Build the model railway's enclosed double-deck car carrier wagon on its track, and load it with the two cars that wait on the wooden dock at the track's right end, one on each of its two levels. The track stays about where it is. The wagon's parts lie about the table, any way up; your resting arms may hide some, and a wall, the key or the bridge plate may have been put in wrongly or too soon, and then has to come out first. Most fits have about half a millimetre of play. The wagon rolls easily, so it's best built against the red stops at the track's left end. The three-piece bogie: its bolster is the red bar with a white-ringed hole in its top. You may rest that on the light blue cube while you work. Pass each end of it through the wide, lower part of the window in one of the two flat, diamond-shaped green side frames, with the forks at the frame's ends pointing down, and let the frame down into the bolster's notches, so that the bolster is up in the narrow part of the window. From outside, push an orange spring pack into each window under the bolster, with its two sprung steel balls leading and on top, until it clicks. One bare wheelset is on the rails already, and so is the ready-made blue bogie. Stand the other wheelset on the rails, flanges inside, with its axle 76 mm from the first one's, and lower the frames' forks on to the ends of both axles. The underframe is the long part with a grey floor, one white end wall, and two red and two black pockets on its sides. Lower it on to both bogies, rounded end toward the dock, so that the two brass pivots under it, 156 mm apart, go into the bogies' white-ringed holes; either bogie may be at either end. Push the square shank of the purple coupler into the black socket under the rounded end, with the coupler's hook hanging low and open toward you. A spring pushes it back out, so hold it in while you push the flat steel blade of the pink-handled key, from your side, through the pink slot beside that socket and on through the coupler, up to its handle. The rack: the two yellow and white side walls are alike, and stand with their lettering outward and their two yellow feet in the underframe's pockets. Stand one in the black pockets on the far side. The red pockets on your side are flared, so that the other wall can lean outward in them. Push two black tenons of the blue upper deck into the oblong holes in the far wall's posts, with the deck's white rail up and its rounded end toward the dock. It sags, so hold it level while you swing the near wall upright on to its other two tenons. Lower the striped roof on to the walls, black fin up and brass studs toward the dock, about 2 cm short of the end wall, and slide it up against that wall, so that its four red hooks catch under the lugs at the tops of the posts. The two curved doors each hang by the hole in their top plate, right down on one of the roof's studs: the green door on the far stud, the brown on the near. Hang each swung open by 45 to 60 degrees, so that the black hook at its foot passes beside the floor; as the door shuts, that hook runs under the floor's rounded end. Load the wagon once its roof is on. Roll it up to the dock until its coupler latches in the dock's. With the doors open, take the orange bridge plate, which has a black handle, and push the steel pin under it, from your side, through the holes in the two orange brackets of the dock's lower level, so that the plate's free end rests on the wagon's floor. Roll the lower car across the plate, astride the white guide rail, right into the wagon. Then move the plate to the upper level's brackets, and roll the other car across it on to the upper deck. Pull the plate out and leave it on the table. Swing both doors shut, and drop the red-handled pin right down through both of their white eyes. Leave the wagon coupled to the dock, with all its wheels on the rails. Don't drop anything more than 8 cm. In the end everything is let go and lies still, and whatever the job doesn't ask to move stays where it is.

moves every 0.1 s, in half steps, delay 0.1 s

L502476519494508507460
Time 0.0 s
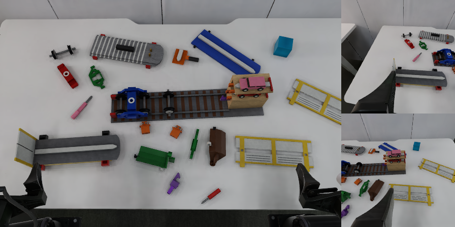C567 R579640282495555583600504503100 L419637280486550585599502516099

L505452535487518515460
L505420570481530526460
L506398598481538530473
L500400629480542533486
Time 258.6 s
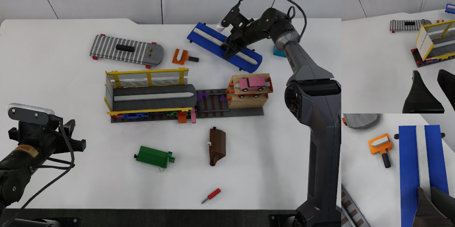C567 R544691395459586530556498583014 L436655313515565575598499481032

R406372421513458499490
R403386409510458498490
R405402398508460499490
R405414389506462499490
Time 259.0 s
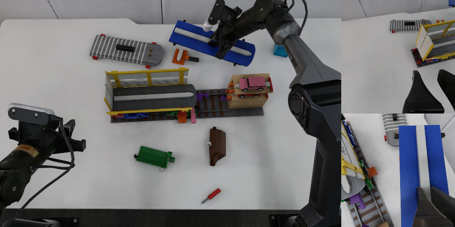C567 R530672383454586524536493593014 L436655313515565575598499481032

R408432381504462498490
R408446377502462499490
R406468377498464501490
R406486382496466500490
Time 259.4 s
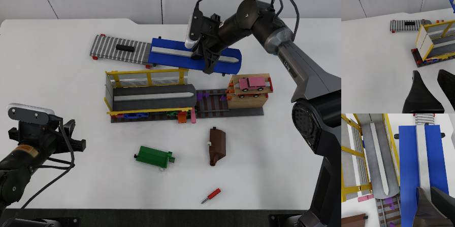C567 R515663364451586514515493599014 L436655313515565575598499481032

R411506402494472501490
R416520419492478501490
R428528446492486501490
R436536469493492503490
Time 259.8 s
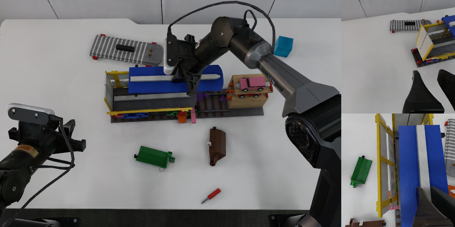C567 R501666347452588501498498600014 L436655313515565575598499481032

R447540489495496502490
R451536502
R457524510501502506490
R459516511503504507490
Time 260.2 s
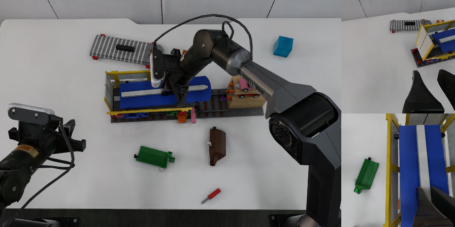C567 R494675343454589494494503600014 L436655313515565575598499481032

R465510509503504507490
R468506507503502507490
R476498504502502505490
R480492504502500505490
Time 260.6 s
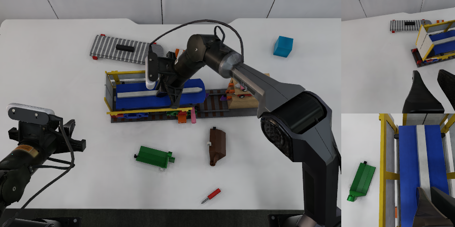C567 R491679344453588495495503600014 L436655313515565575598499481032

R484488503504500505490
R484486503504500505490
R486486504504500505490
R486486504504500505490
R488486503
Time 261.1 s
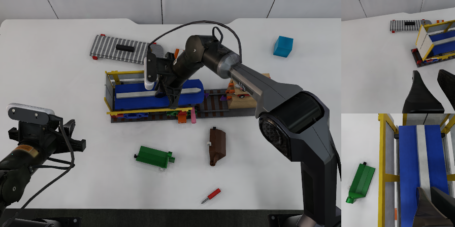C567 R490679344453588495495503600014 L436655313515565575598499481032

R490488502
R495492502
R497494503
R502496504
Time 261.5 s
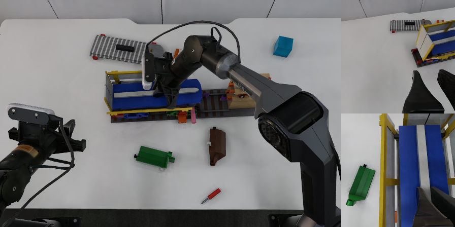C567 R489679344452588495495502600014 L436655313515565575598499481032

R502496504
R502496504
R501496502
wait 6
L510526483491504500468
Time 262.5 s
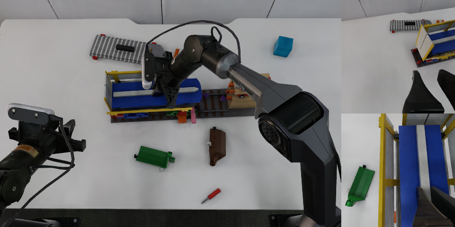C567 R489678344452587496495502600014 L436655313515565575598499481032

L520552465481510497468
L539586445469518494483
L560612428461526491500
L587618440468524486500
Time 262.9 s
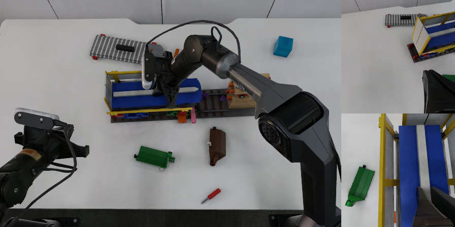C567 R489678344452587496495502600014 L439661309521569569597495476000

L605616460478518486500
L597576501503502488500
L580542532522490490500
L579506561542478490500
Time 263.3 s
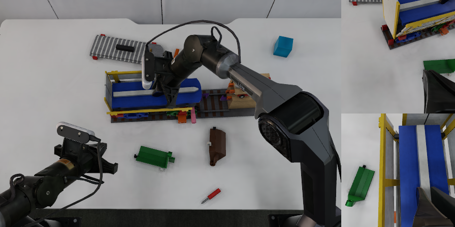C567 R489678344452587496495502600014 L457676305534572560593484467000

L590486574554472489500
L600484567553472485500
L605484559548472479500
L588502542531480482500
